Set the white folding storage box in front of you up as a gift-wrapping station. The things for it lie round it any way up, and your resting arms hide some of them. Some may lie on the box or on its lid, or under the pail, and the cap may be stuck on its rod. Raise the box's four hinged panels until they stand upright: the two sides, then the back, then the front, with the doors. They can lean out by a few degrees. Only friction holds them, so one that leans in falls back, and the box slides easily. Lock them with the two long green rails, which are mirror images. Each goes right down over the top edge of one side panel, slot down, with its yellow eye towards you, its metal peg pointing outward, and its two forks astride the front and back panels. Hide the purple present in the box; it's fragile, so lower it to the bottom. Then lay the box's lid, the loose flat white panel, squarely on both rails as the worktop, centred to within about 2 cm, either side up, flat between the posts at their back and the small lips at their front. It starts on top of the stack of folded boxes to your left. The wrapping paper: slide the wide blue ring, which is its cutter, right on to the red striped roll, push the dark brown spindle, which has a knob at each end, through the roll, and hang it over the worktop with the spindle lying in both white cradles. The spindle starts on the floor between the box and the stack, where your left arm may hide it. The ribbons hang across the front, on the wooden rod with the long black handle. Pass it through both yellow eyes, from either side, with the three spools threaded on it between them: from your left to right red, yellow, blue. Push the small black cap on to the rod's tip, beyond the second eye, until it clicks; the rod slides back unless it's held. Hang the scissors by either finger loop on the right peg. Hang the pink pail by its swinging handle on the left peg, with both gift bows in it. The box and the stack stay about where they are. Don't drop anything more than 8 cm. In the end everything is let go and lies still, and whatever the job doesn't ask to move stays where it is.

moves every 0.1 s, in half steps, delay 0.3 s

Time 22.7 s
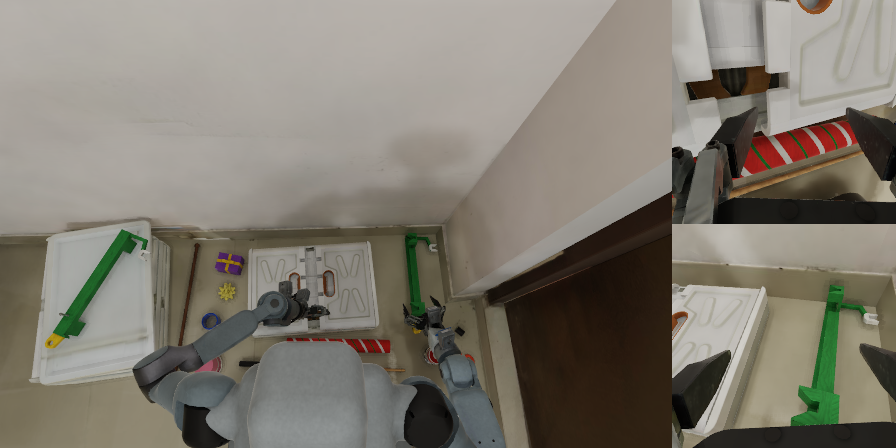C568 R577833312478555580596500527102e598747172 L493863303548587506587451508069e385775246

hold
hold
L501530497
L502558493
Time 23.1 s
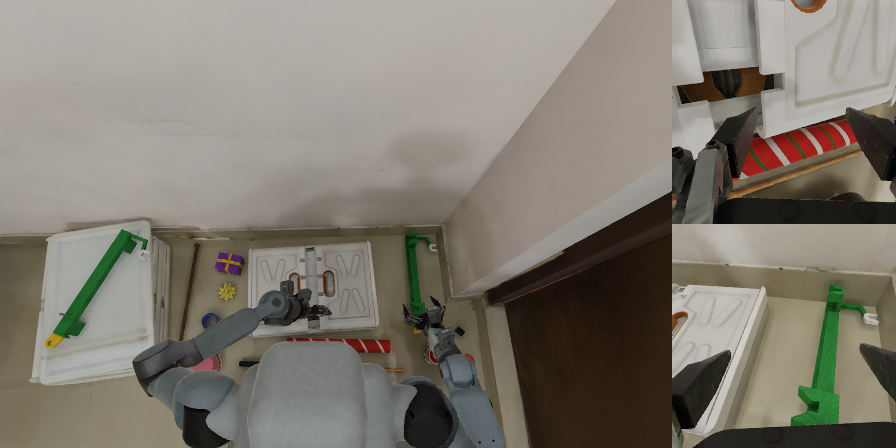C568 R577833312478555580596500527102e598747172 L495863303549587505587451507069e385774250

L509564490
L517554494e523512521
L523528500e519506527
L518512502
L513488501
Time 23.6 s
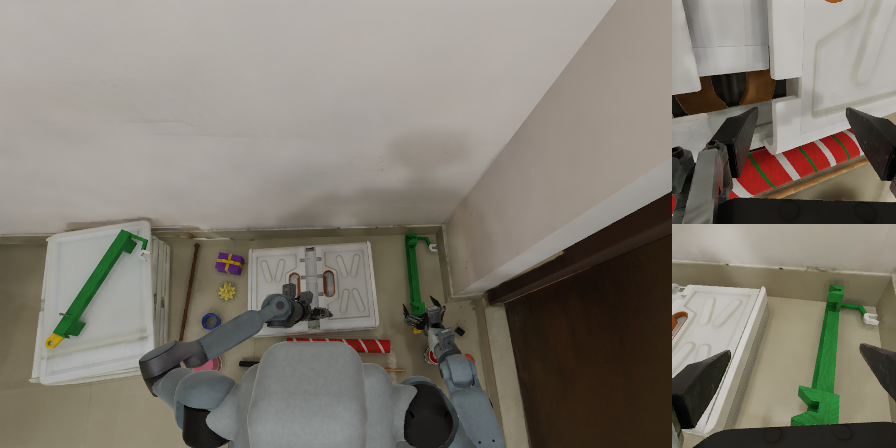C568 R577833312478555580596500527102e598747172 L497872302549587505587450507069e388776251

L508472499
L509452501
L513438506e488484519
L524418506e490484523
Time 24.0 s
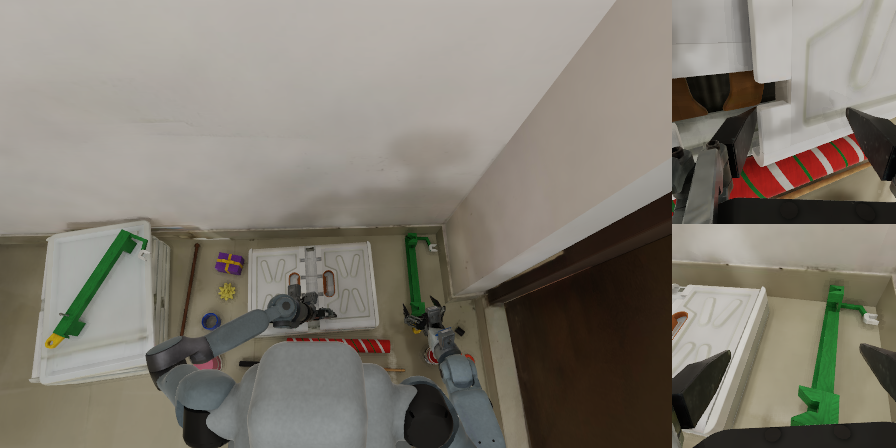C568 R577833312478555580596500527102e598747172 L500874302549587505587451507069e390777254

L532404505
L544396505
L550396507
L560402507
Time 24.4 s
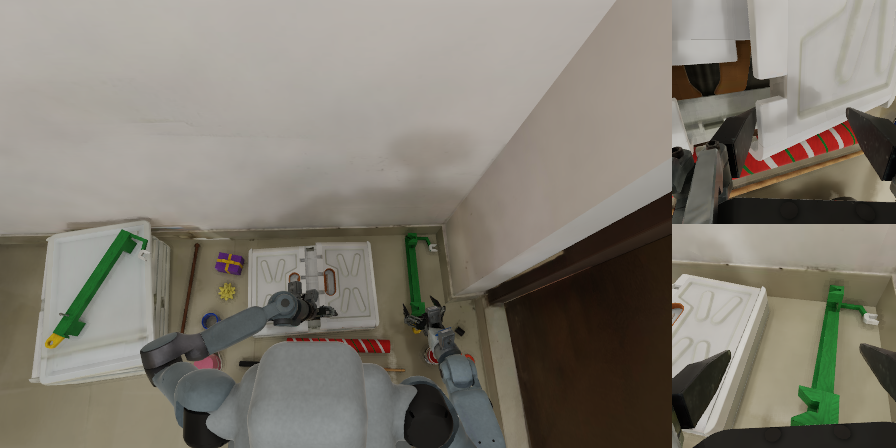C568 R577833312478555580596500527102e598747172 L501862302547588504588452508069e388775257

L565408508
L570414505
L575420506502502493500
L581430506501502491500
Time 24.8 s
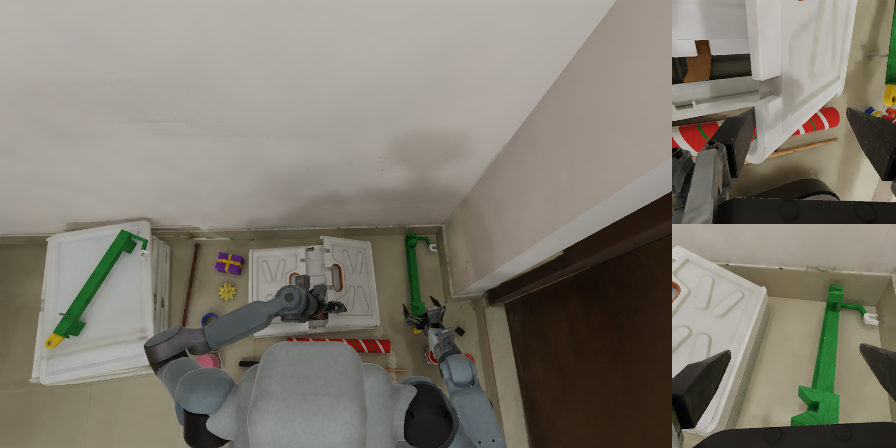C568 R577833312478555580596500527102e598747172 L510843303548588505587452508070e391775261

L580438508502500493500
L577450507
L570464505500500496500
L558476506
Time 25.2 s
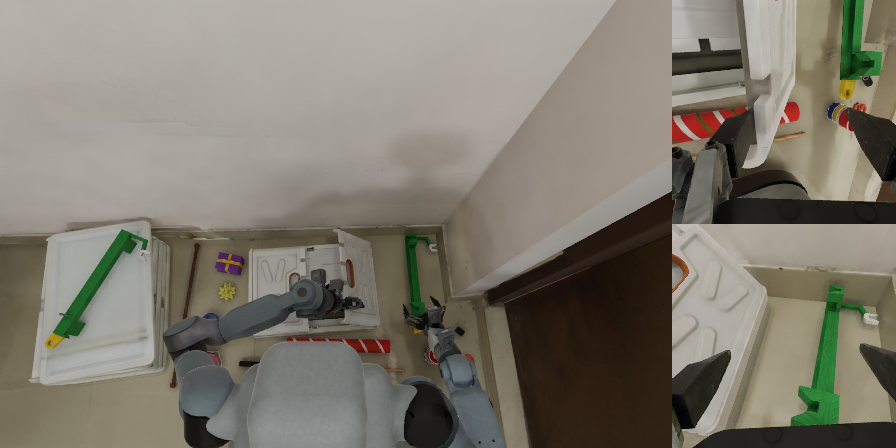C568 R577833312478555580596500527102e598747172 L523830304550586504586449507070e400778268

L555484505499500498500
L558486506501500497500e541492536
L551490504e532486539
L536494504499500498500
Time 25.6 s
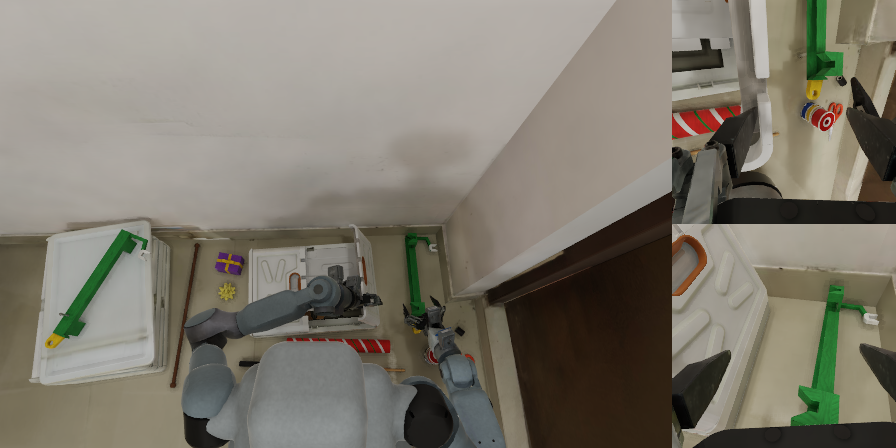C568 R577833312478555580596500527102e598747172 L539821305554584505584446507070e413781275

L531496503
L527500505
L525500503e510484526
L518500502502500499500e502478529
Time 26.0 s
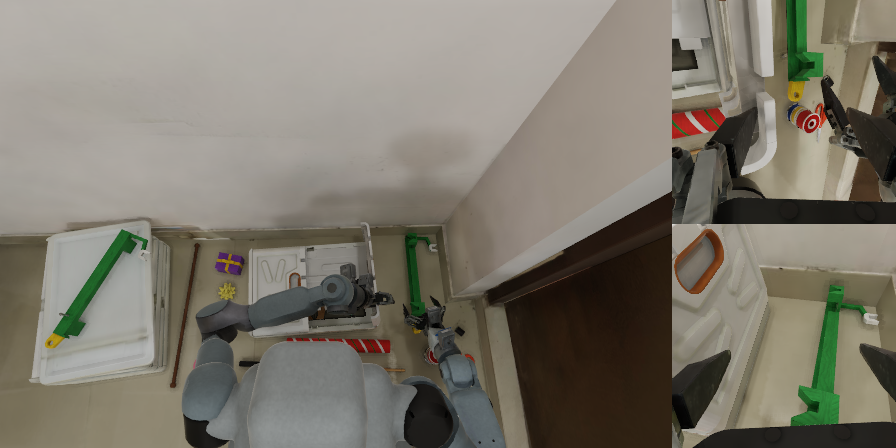C568 R577833312478555580596500527102e598747172 L548819306555583505583445507070e420779281

L514500503
L513502501
L516500503
L516500503e505486519
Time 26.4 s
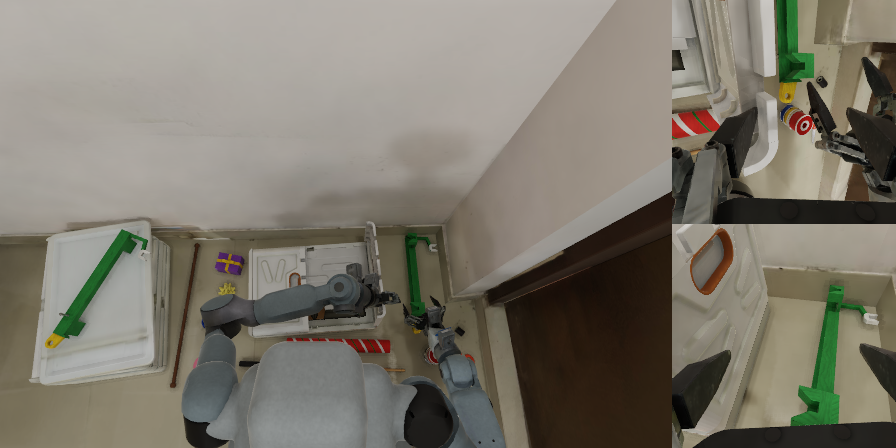C568 R577833312478555580596500527102e598747172 L552819306556583505583444507070e423777285

L511500502e500482522
L503500503
hold
hold
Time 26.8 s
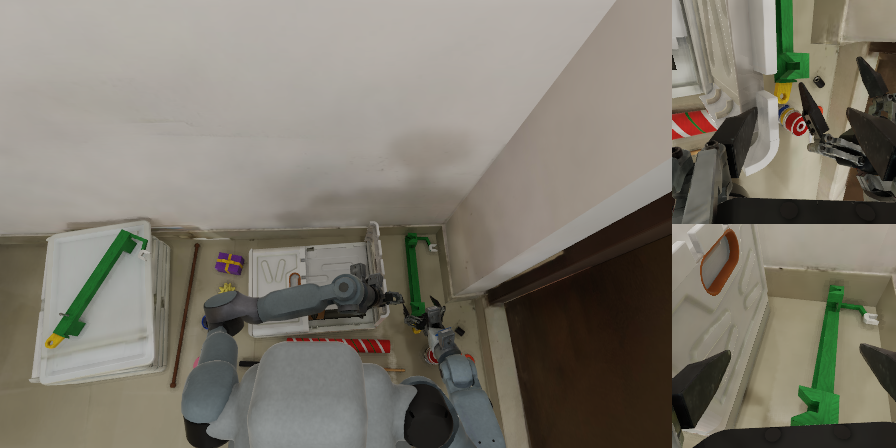C568 R577833312478555580596500527102e598747172 L555819306556583505583444507070e425776287

hold
L494468500
L487436501
L467444521503506497500
L447474535506510498500e442460522
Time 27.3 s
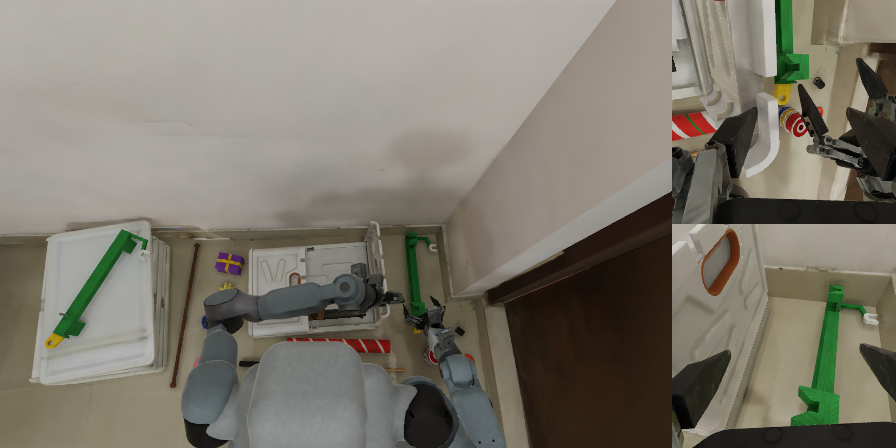C568 R577833312478555580596500527102e598747172 L555818306555583505583445507070e424774289

L435494542505510502500e437456520
L439506530505510509500
L439522521502506512500
L435530516501506515500
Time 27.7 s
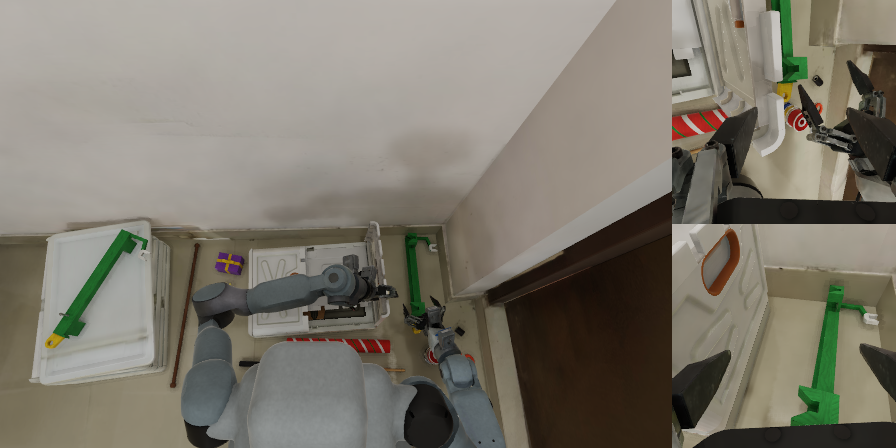C568 R577833312478555580596500527102e598747172 L547810310556583503583444503070e418769292

L457522510502504510500
L461528500501500515500
L452540491500498522500e490478512
L443546490500498523500e489472517
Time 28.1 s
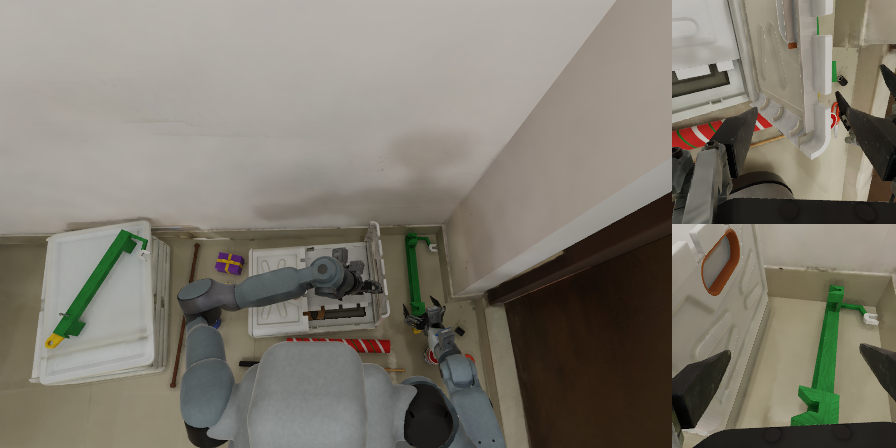C568 R577833312478555580596500527102e598747172 L536814314550587502587450497070e411764293

L459530494501500515500
L462532491499498515500
L451540489500498522500
L443548485499498526500e502472523
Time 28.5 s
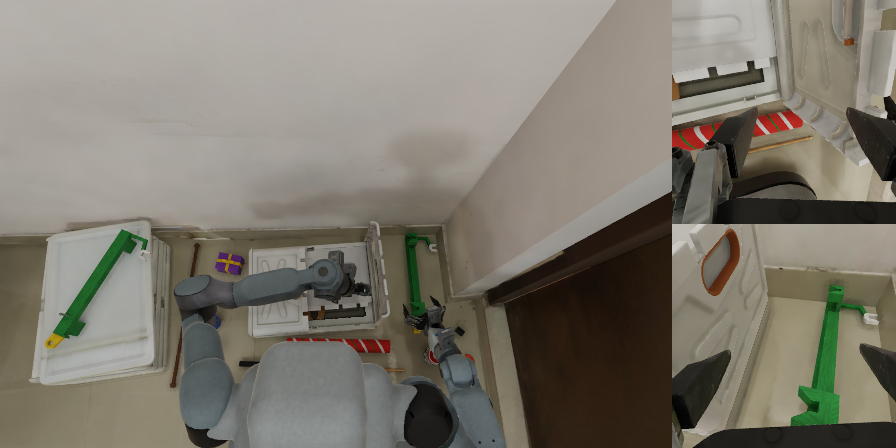C568 R577833312478555580596500527102e598747172 L527822313538592502593462499070e409761295

L465530492500498517500e502464527
L464530494500500517500
L452540491500498522500
L442548488498498524500e509480518
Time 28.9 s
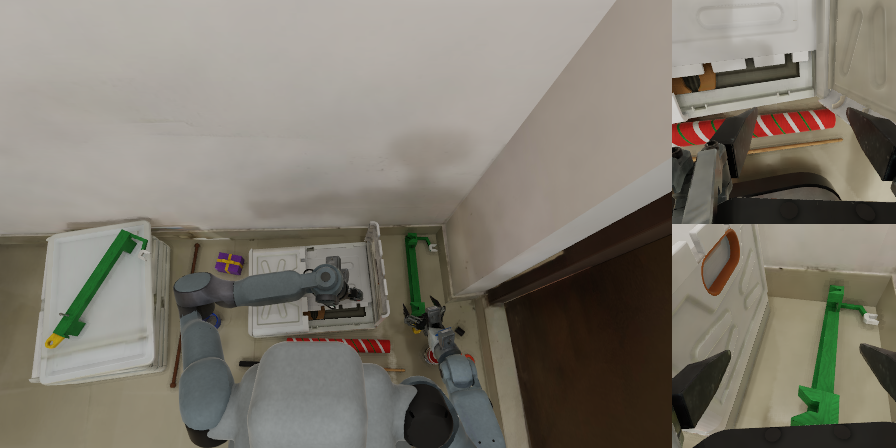C568 R577833312478555580596500527102e598747172 L518829310524597502597476501070e409759297

L465532492499498515500e507470523
L462530495500498517500
L452540491500498522500
L443548485498498524500
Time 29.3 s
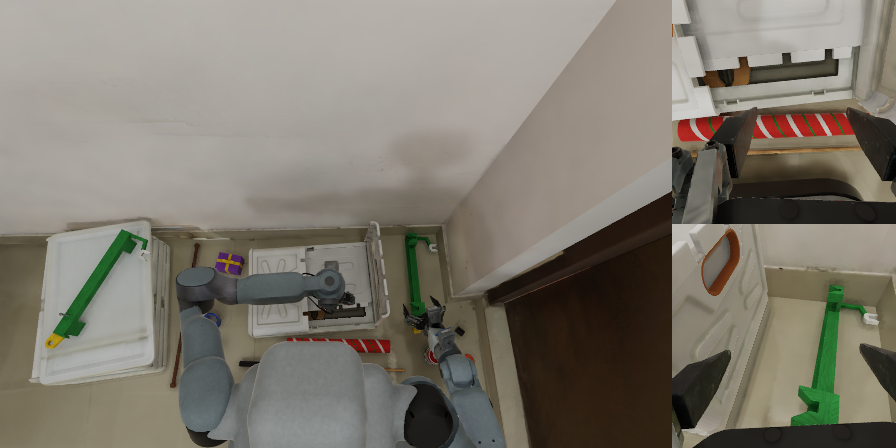C568 R577833312478555580596500527102e598747172 L510836308512599502599488502070e409755300

L464532490497498516500e517474521
L462532491498498518500e521468526
L449538500502500523500
L440550488499498526500
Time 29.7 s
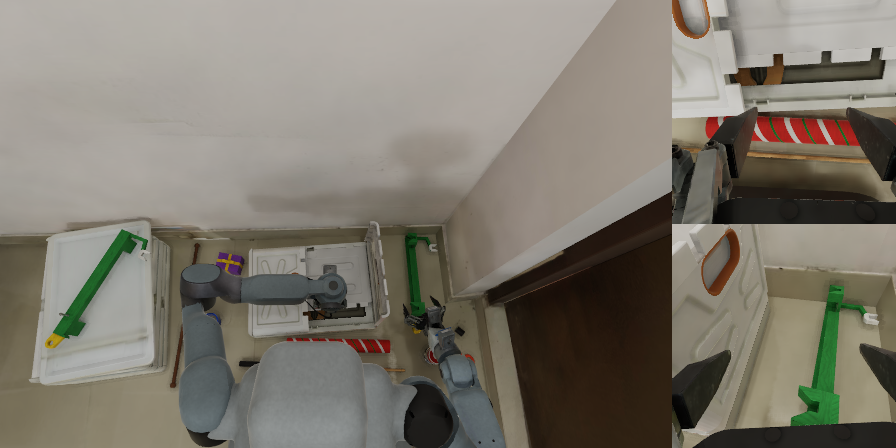C568 R577833312478555580596500527102e598747172 L500845306497600501600503504070e412754302

L462532491500498517500
L462532491499498515500e523488515
L453538490499498520500e530486517
L448540494500498522500
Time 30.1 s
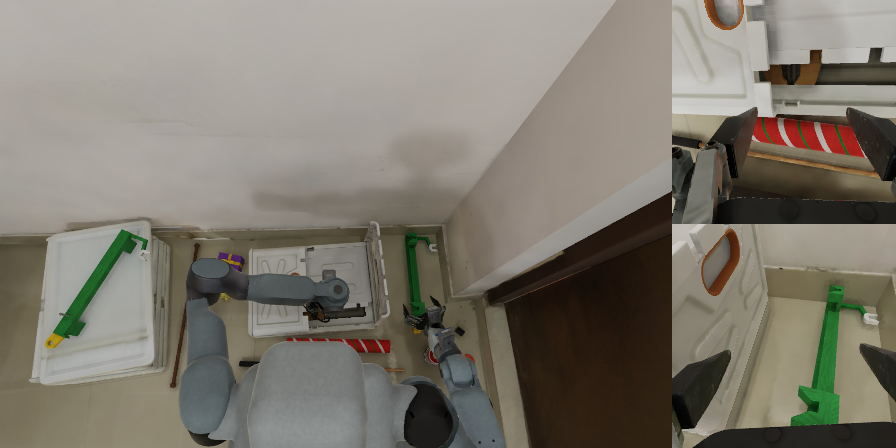C568 R577833312478555580596500527102e598747172 L491852304483599500598517505070e417751305

L459532494498498518500
L467526493499498515500
L474520493501498513500
L479518495499500509500e517496506
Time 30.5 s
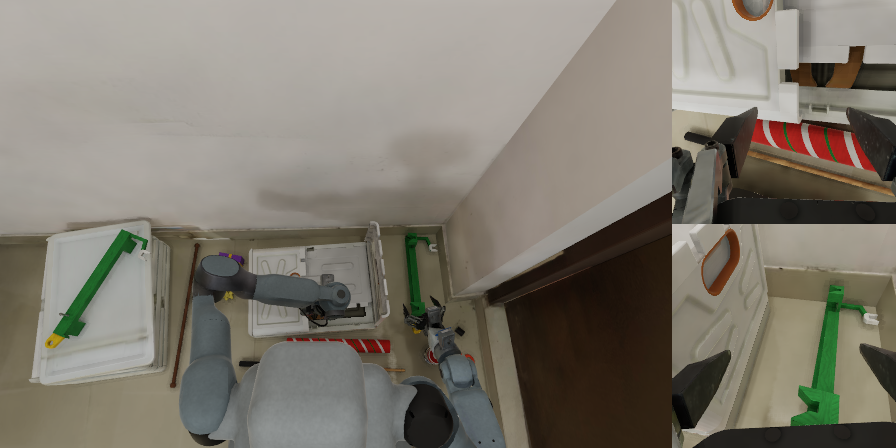C568 R577833312478555580596500527102e598747172 L483859303471596499595529506070e421750307

L483514496498500507500e515492507
L485510501500500506500
L487510499500500506500
L486510497
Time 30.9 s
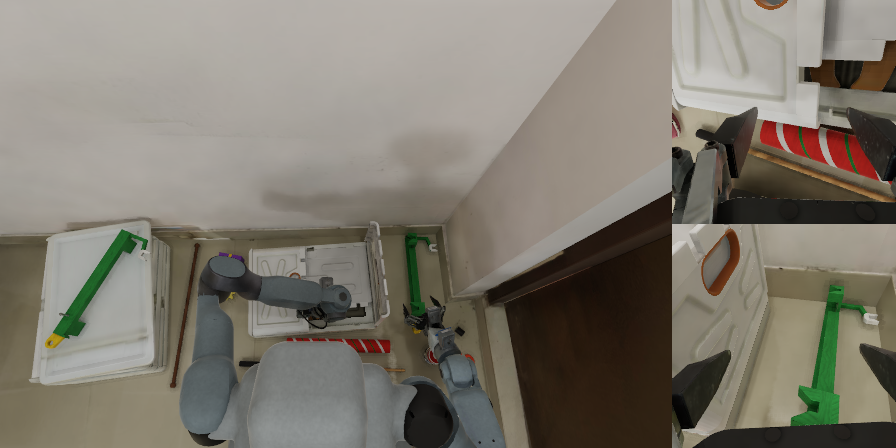C568 R577833312478555580596500527102e598747172 L478863301464593498593536507070e424751307

L488510496500500504500
L490508497500498504500
L493504498
L497502497
